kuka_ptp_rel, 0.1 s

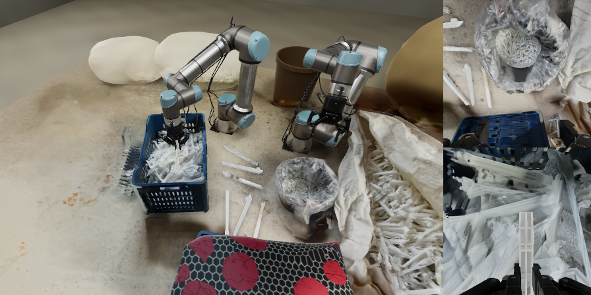R joints 59 -95 116 -111 -90 -56, 438 -345 177, 0 0 -100, -42 91 0, 16. L joints 72 -126 113 -104 -82 -16, 377 298 407, 47 0 -88, 0 100 1, 87. Camera 1148 168 1066, -64 -25 -72, -36 93 0

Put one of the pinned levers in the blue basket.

R: GRIP(29.8)
